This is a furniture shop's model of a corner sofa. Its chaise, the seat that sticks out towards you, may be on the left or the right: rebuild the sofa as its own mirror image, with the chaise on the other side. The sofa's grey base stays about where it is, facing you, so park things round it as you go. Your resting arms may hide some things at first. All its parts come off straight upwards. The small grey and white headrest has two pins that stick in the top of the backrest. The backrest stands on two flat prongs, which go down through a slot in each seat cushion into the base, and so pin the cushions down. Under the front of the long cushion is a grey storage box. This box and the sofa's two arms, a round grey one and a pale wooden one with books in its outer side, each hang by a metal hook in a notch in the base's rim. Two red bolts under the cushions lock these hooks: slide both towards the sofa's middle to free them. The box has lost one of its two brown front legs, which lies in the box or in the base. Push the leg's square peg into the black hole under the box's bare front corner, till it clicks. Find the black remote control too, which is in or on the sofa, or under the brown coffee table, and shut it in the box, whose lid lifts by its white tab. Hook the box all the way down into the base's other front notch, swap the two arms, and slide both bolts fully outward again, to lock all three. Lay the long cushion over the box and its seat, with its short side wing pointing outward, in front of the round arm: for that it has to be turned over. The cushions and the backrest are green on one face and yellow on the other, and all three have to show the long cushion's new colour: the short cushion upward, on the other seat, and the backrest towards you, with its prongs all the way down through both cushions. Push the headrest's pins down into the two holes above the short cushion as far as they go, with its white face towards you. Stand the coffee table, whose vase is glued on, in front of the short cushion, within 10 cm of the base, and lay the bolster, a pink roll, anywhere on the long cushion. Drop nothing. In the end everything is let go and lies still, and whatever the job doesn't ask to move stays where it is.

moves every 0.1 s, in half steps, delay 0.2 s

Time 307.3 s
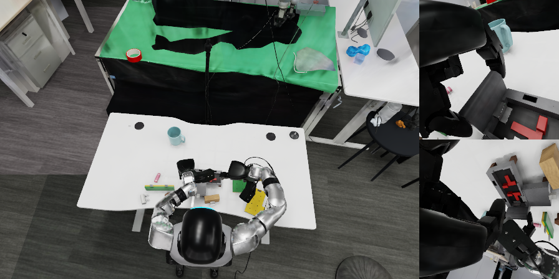C559 R534776355494600503400494507090e567728314 L482795373495600501494501400074e459755317

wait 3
L498502498498500500525
L498500498498500500525
L502500498500500500522
L500496504504500502513
L500492508506500502509
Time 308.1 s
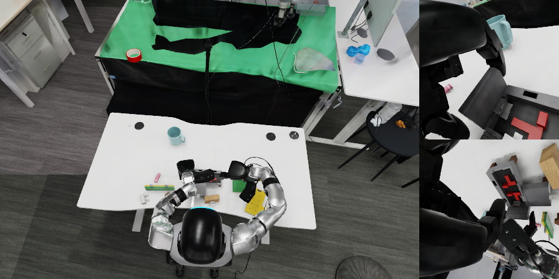C559 R534776355494600503400494507090e567728314 L482796371496600498494498400083e459755317

L500492508506500502507
L498492506504500502505
L500494504502500500505
L500496504
L502488504502502500500
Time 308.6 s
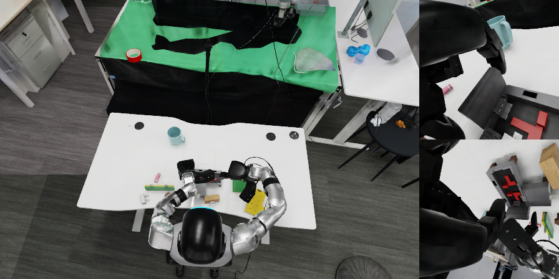C559 R534776355494600503400494507090e567728314 L482796372495600499494499400089e459755317

L504482506504504500500
L508478506506506498500
L508478506506506498500
L500464502500500498500
L490450499494494498500
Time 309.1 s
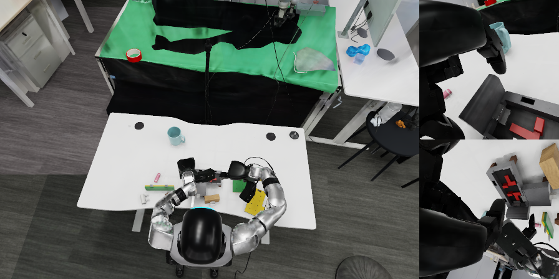C559 R534776355494600503400494507090e567728314 L483793373496600502492502400090e458754318

L485450513496496494500
L486460529497498490500
R490510493502500502500 L491480525498500492500
R477520485504500502500 L497492512496500494500
R458534472506496502500 L496500502
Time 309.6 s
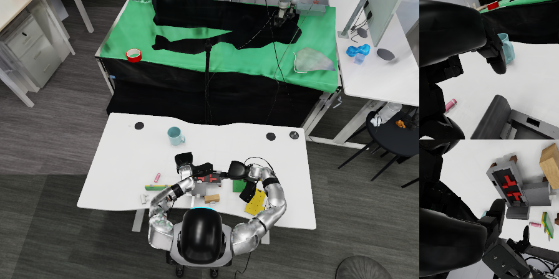C559 R534776355494600503400494507090e568728313 L481783376498600502493502400090e455750321

R448540467506494500500
R456530474506494500500
R456534474504490498500
R452540469502486496500
R456542466500486494500
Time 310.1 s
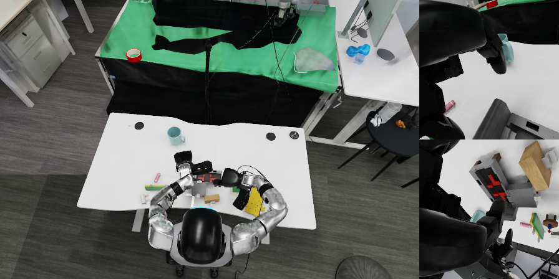C559 R526784349493600505400493504090e569732311 L481783377500600501493501400090e455749322

R460540470497486490500
R463534476495486490500
R467530480496488492500
R477526485496490492500
R481522489498492494500
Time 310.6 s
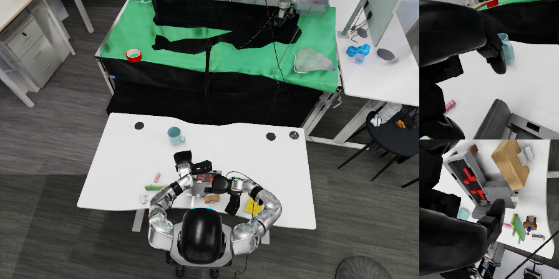C559 R516791344497600503400497494090e565737313 L481783377500600500494500400090e455749322

R485518491498492494500
R488514493498494496500
R486512493498494496500
R486512493498494496500
R486512493498494494500
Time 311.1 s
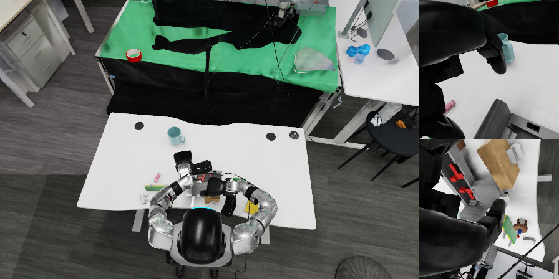C559 R512794342499600501401500489090e561739315 L480783377500600500494500400090e455749322

R490510495498494496500
R494508494
R500506496
R498504496
R498502494
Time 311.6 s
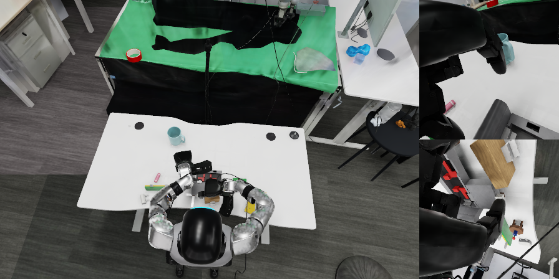C559 R510796342502600499401502487090e559740316 L481783377500600500494500400090e455749322

R496502494
R498500496
hold
hold
hold
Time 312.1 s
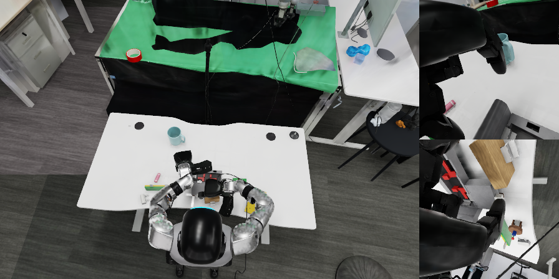C559 R510796341502600500401502486090e559741316 L480783377500600500494500400090e455749322

hold
R498514498
R500524498
R502530500
R506524504
R504520504
R506520502
R506520500
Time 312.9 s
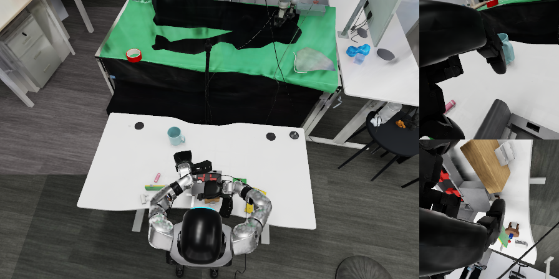C559 R509800341501600500401501485090e557742316 L481783377500600500494500400090e455749322

R504520500
R504520500
R504516502
R506510502500502498460
R504506502500502498460
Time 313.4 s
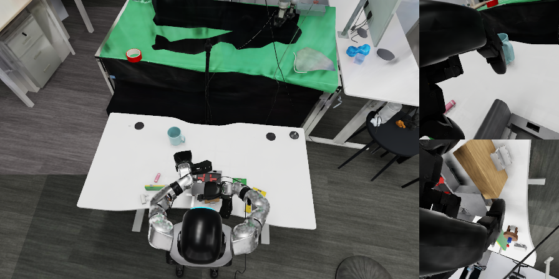C559 R509803341501600499401501485090e555744316 L480783377500600500494500400090e455749322

R504504500500502498460
R504504500500502498460
R504504500500502498460
R504504500500502498460
R504504500
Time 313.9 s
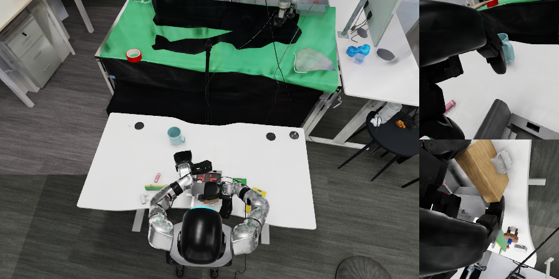C559 R509804341501600500401501485073e555744316 L480783377500600500494500400090e454749321

R504504500
R504504500
R504504500
R504504500
R504504500
R504504500
R504504500
R504504500
R504504500
R504504500
R504504500
R504504500
R500488500502498502490 L501500490499508488500
R494472500502496504490 L501500480497514474500
R496456496500500502490 L505498476496522464500
R492442494496506502490 L513494477498524460500
R497444490496522504490 L513492477500526460500
R501454486496534504490 L513492477498524458500
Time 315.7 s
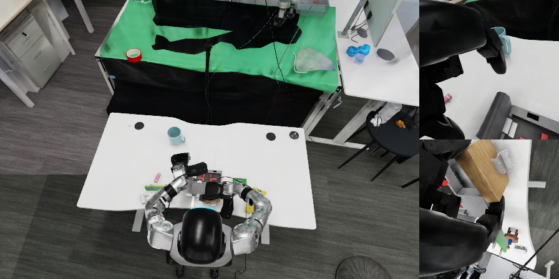C559 R511801340504600500401504486073e558743315 L479784374514599497486499401090e449751318

R503462488496542504490 L511490477498524458500
R500464496496542504490 L511490477498524458500
R500464506498544504490 L507492476498524458500
R503466512500544502490 L505494476498524458500
R503466520502544502490 L505494476496522458500
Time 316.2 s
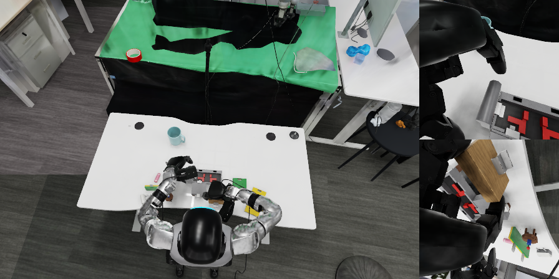C559 R515795337506600494401507514073e566741309 L480784369540591490470502405090e442753311

R505466526502546502490 L505494474496522458500
R506466534502546502490 L505496474496522458500
R508468538504546500490 L503496476496522458500
R506470542504546500490 L501496474494522458500
R504472542506546502490 L502496472494522458500
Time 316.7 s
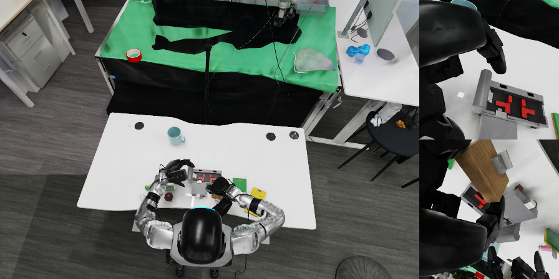C559 R518791341506599490413510548073e568742306 L480784364561576479456510411090e440754308

R505474546506546502490e482520505 L501494480496514470500
R509476550508546500490 L499494490499506484500
R511476557510546497490 L500494496500502492500
R515476561512548497490 L502494500
R515476561514548497490 L502494500
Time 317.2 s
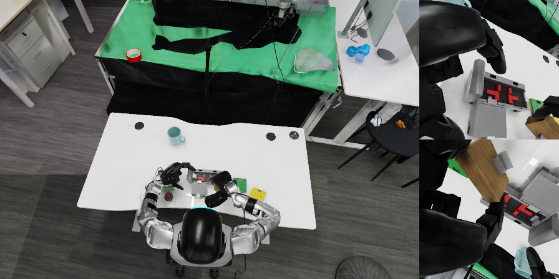C559 R520788348504599487435512575073e565746307 L480784360571563469449517416090e441755309

R515478559514546497490 L504494500
R515482559514546497490 L502496498
R515486559514546499490
R513488555514546499490
R517490553514548499490
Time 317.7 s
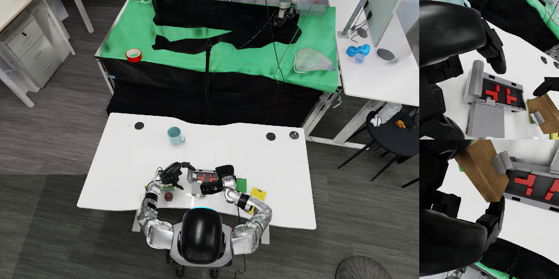C559 R522787358502599489465511593073e557748311 L481783360573561469449517416090e442755309

R512486539512532497490
R514490535514530497490
R512490535514528499490
R508492534514528499490
R510492528514518497490
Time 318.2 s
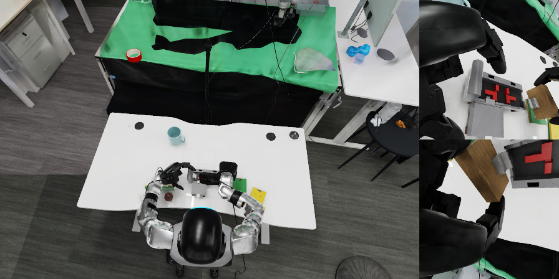C559 R525789364499600491494509599073e550750315 L481783360573561469449518416090e441755309

R505494524512510497490
R501496522512504499490
R499502518510504499490
R499502516508504500490
R497496514508502500490
